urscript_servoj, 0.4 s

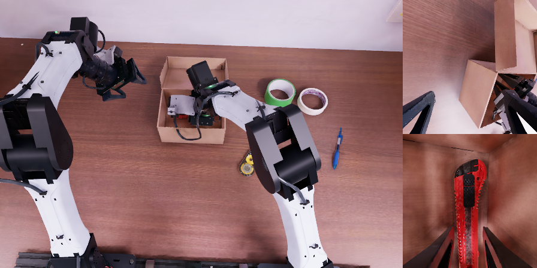R joints 29 132 96 -28 -6 -64, 456 33 28, 32 31 -90, 94 2 34, 34. L joints 4 124 106 -61 30 -16, 468 206 134, 21 -49 -85, 25 -81 53, 79. Camera -4 -18 802, 45 3 -89, 5 -100 0
servoj([0.5036, 2.3090, 1.6783, -0.4916, -0.1062, -1.1085]) # right
rq_move(162) # right
servoj([0.0709, 2.1621, 1.8587, -1.0652, 0.5261, -0.2836]) # left
rq_move(40) # left

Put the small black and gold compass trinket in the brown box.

servoj([0.5000, 2.2549, 1.6992, -0.5331, -0.1068, -1.1042]) # right
rq_move(166) # right
servoj([0.0984, 2.2784, 1.9446, -1.0667, 0.6999, -0.3424]) # left
rq_move(37) # left
